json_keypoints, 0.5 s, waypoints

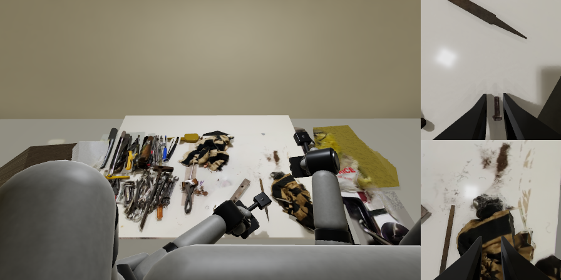R 511 -233 141, 53 8 -84, 14 -99 0, 19. L 368 -68 15, 24 -40 -89, -86 -52 0, 16. Base. Camera 64 61 738, 70 1 -71, 1 -100 0
{"right": {"points": [446.5, -241.7, 242.3, 507.9, -213.5, 141.2, 513.3, -251.7, 141.2]}, "left": {"points": [339.2, -20.6, 121.1, 352.6, -77.5, 14.7, 383.8, -58.6, 14.8]}, "base": [0.0, 0.0, 0.000]}

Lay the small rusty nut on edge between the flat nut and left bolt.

{"right": {"points": [446.5, -241.6, 242.3, 507.8, -213.0, 141.2, 513.3, -252.1, 141.2]}, "left": {"points": [345.5, -25.6, 146.9, 361.1, -82.7, 40.9, 393.1, -62.9, 41.6]}, "base": [-0.2, 0.0, 0.000]}
